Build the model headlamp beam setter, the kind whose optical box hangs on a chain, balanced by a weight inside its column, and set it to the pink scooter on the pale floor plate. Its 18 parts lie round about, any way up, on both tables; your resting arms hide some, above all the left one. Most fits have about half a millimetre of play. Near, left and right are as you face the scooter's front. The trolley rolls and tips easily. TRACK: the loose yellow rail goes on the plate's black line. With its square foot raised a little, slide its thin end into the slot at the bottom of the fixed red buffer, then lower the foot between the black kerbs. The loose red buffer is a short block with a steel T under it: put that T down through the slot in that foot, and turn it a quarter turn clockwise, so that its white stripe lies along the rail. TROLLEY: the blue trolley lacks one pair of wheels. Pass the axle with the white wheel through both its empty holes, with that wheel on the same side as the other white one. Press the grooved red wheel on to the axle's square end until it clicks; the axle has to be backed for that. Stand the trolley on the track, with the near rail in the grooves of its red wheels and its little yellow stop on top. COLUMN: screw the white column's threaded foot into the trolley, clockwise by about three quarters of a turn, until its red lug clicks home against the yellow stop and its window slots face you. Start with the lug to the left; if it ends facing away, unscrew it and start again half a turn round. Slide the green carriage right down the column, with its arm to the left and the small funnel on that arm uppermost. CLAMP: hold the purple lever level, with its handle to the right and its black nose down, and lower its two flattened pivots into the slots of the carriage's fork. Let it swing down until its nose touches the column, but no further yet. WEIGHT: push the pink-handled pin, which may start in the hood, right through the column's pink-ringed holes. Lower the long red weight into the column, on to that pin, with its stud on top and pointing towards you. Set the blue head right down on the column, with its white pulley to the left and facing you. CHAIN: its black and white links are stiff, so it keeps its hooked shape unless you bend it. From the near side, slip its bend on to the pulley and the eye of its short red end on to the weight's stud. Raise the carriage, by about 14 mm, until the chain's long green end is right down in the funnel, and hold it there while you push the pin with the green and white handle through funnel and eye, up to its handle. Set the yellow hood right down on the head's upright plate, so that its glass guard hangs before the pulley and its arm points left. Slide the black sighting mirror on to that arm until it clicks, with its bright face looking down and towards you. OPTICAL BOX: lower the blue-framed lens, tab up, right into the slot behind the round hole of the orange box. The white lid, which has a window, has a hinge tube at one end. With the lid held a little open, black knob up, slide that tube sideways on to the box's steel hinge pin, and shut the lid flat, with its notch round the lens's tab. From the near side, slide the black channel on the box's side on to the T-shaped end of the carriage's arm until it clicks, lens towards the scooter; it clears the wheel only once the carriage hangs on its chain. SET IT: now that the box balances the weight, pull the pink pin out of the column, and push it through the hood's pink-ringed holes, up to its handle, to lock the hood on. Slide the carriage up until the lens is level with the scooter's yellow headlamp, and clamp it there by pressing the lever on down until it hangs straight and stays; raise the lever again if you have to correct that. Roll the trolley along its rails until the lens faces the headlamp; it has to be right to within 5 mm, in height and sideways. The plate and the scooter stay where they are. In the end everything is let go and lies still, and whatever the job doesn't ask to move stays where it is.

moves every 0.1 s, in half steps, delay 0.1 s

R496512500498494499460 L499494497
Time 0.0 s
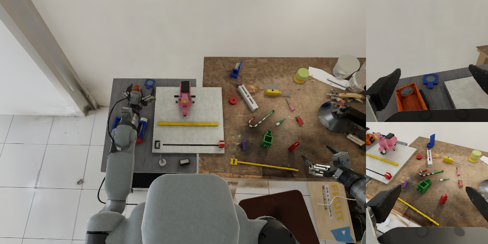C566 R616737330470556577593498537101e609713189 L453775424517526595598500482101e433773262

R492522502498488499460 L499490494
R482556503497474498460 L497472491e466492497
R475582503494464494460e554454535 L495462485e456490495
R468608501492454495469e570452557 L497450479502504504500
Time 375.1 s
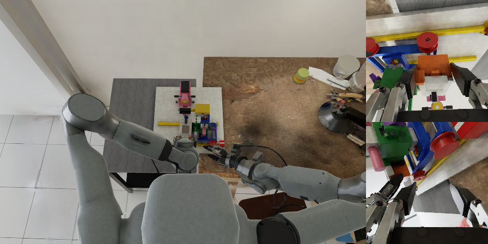C566 R523790346432557547541582460057e638691279 L501784361501581558400498504052e424677336

L500502507
hold
hold
hold
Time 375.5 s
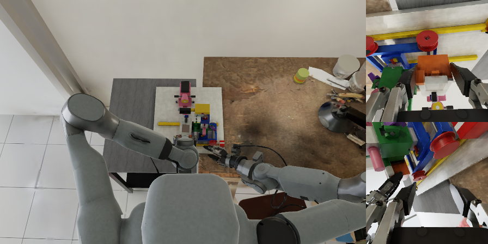C566 R523790346432557547541582460057e638691279 L502784361501581558400498504052e424677336

hold
R500500500500500500478 L501500503500500500514
R500500500500500500478 L501500503500500500506
R500500500500500500484
L499504494
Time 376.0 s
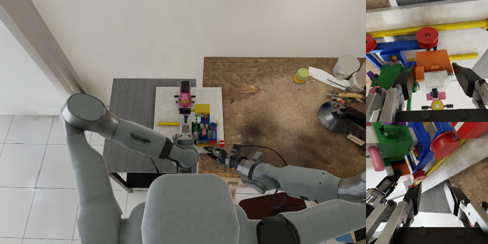C566 R523790346432557547541582460038e638691279 L502784363501581559400498504058e424676336

L500504493
L500504493
R504492493503500499500 L499500490
R509482489506500499500 L500496488
R526454471513500501500 L500482478
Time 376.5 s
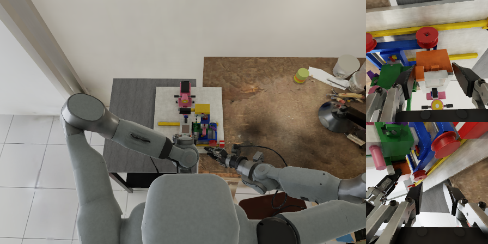C566 R524789345432556548541582461036e639691276 L502783362501581559400499504058e424676336

R537432457521500501500 L499472471
R544416443524500503500e516488316 L501464465
R543404440528500504500 L500460462
R549398441531502508500 L489462465e490456486
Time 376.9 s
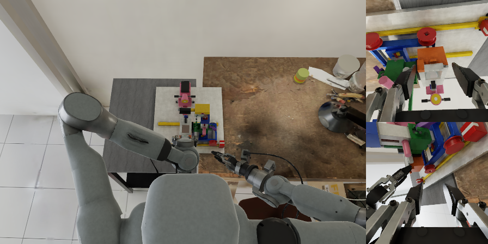C566 R532775336431548555541588475036e641688249 L501777358501581559400498504058e423672335

R549396441532502509500e431498266 L477466469e481450481
R552400445534504510500e411498291 L452478479
R549398453536506514500 L437488483
R535418468536508521500 L445498486
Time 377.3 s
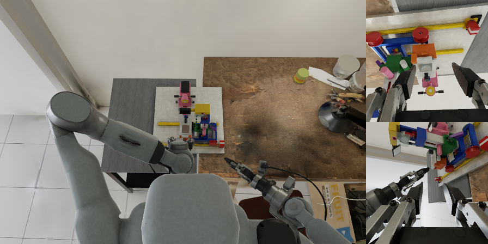C566 R541754325429528565535594498036e630687208 L495771354501581559400499504058e418665332

R525440480533512526500e457528444 L463502488
R497488512521518530500e493576496 L482504491e490480489
R475522543513524532500 L492504490e503480495
R447554556502520527500 L497502493
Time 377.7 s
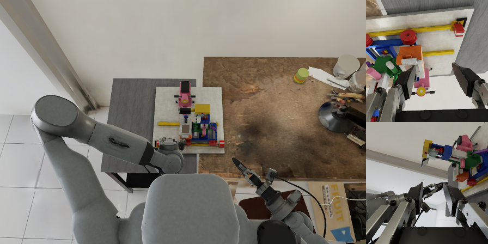C566 R544745324434501575518597515036e623695199 L489770354501581559400499504058e411663328

R439574565493518522500 L498504492
R436580571488516519500 L499506490
R436580573486516515500 L499506490
R442574565486514510500 L499506490
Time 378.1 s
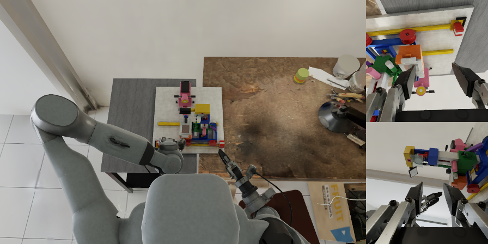C566 R531763339447498585505600506036e618726207 L489770354501581559400499504058e412661328

R448566559487514509500e419612512 L501504491e506488499
R466546542491510506500e438574508 L501504491e506488499
R478528526495506504500 L498502496
R491514513 L498502496
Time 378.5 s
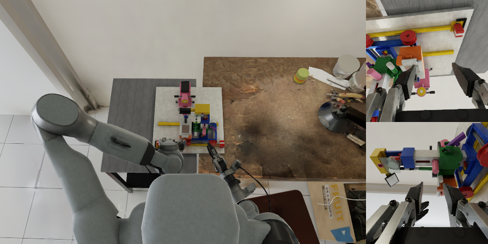C566 R524773347453501588502600499036e607743209 L489771353501581559400499504058e413660328

R495504504 L499502494
L500502496
L500502496
L500502496
L500502496
L499502497
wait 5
R500500514
R499502528
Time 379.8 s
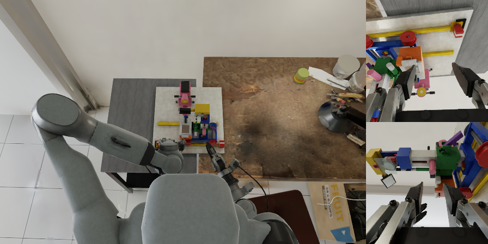C566 R523773348453502588501600499036e606745210 L489771353501581559400498504058e413660328

R497500538
R495502537
R496500533
R499502521
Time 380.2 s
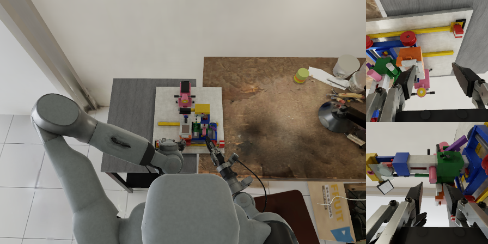C566 R523773355453501588502600499036e604749214 L489771353501581558400498504058e413660328

R496502517
R493504515
R491500513
R492502512
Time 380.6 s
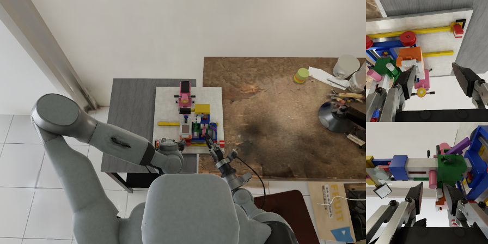C566 R522773359453501588501600499036e603752217 L489771353501581558400498504058e413660328

R495500508
R496502507
R495502508e487510501
R494502510e486510503
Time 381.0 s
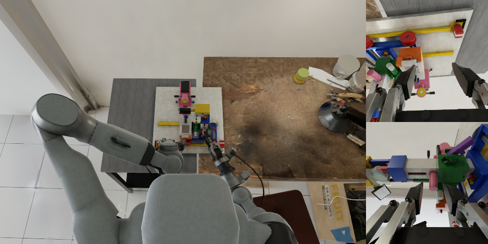C566 R520774360453502588501600499036e602753218 L489771353501581558400498504058e413660328

R499500509
R501500506
hold
hold
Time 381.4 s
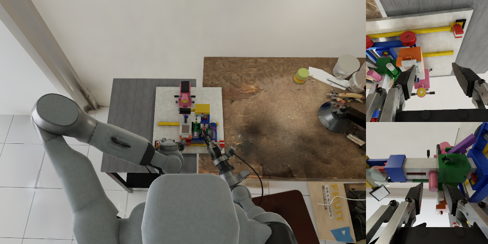C566 R520773361453501588501600499036e600754218 L489771353501581558400498504058e413660328

hold
R502500501500500500464
R501500503502500501464
R501500503500500500475
R501500503500500500487
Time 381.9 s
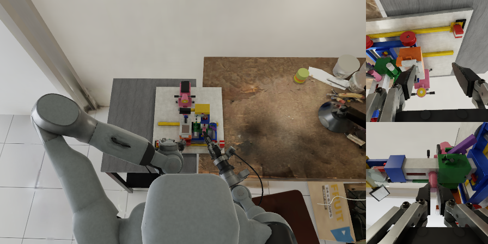C566 R520773362453501588501600499013e600754218 L489771353501581558400498504058e413660328

R500500500500500500487
R500500500500500500488
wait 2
R500500493 L503488502498500499508
R500500488 L507476504498500499508
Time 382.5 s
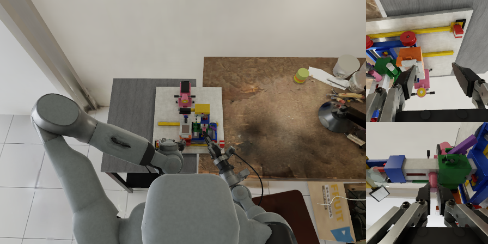C566 R520773362453501588501600499013e600754218 L489771352501582557400498504059e412659327

R501500469 L520440517497500498506
R499500457 L527414524494500498500
R496490450500500507490 L540388542495500497500e496438469
R496480450501500513490 L547378545492500497500e506434468
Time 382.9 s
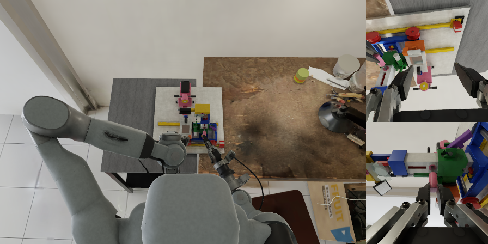C566 R520773356453501588500600499013e601752214 L492760353501585552400498505065e411655324

R493448462502500530490 L555374554493498496500
R490418475504500545490 L559378557491498496500
R489402484505500558490e456508469 L565390561488498497500
R491396487505500563490e446514470 L573396568486498496500e562448497
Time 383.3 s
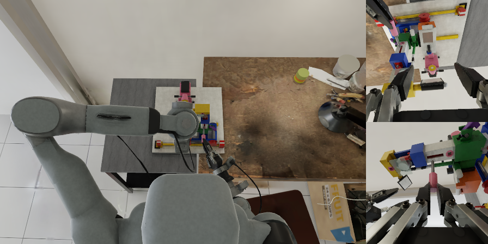C566 R518762349454487588475597501013e598750209 L502739360502590543400499506065e414645321

R494398494504500560490 L572422565484498495500e574452503
R492402497505500558490 L566440571486496496500
R492428505505500541490 L548470552488496497500
R494452513504498527490 L533486538492496497500
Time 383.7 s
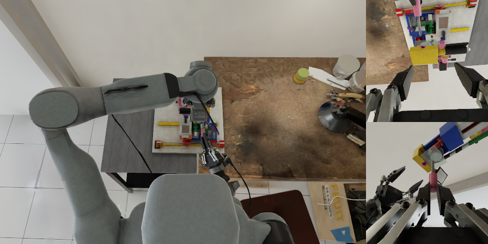C566 R517743348464468587439579504013e589753205 L515726371504595532400502506065e426638322

R499476513501498513490 L515496517e530478493
R498490511 L506496509e522468484
R500496504 L497494508
L498496506
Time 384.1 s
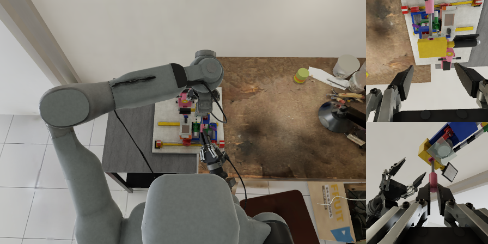C566 R516738351466464587432574504013e586755207 L518725374504596529400503504065e432636322

L501496503
L501496503
L501496503
L501496503
L501496503
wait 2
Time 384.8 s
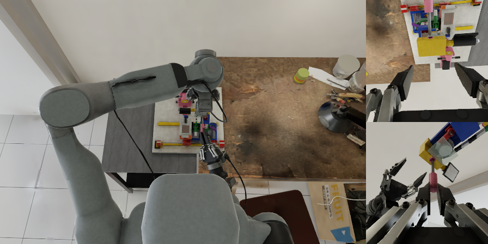C566 R516738351466464587432574504014e586756207 L518725374504596529400503504065e432635322

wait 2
L501516498497500501500
L500530496494500501500
L500544496493500500500
L500544496493500500500
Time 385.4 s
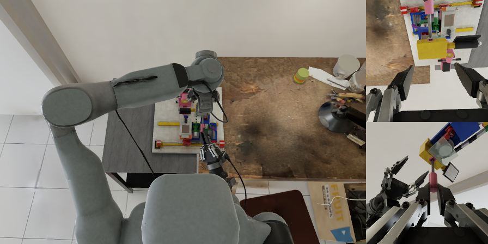C566 R516738351466464587432574504014e586756207 L518728373504596527400503504065e433637323

L498538496494500501500
L499524497e508502503
L500520500
L501518503
